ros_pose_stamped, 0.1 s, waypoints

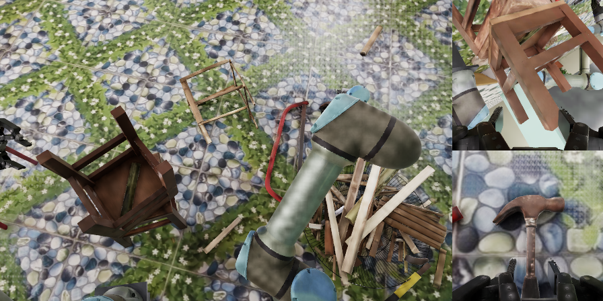R 668 -622 38, 25 -9 -96, -36 -93 0, 41. L 438 462 448, -50 -84 -21, 66 -53 53, 68. Camera 62 -62 1187, 40 -5 -91, -12 -99 0
right_pose: {position: {x: 0.6681, y: -0.6219, z: 0.0385}, orientation: {x: 0.974, y: -0.180, z: 0.133, w: 0.023}}
right_gripper: {position: 0.0412}
left_pose: {position: {x: 0.4377, y: 0.4623, z: 0.4483}, orientation: {x: 0.757, y: 0.177, z: -0.437, w: 0.453}}
left_gripper: {position: 0.0683}

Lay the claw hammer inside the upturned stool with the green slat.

right_pose: {position: {x: 0.6718, y: -0.6220, z: 0.0322}, orientation: {x: 0.974, y: -0.180, z: 0.134, w: 0.023}}
right_gripper: {position: 0.0415}
left_pose: {position: {x: 0.4377, y: 0.4624, z: 0.4485}, orientation: {x: 0.758, y: 0.176, z: -0.432, w: 0.456}}
left_gripper: {position: 0.0682}
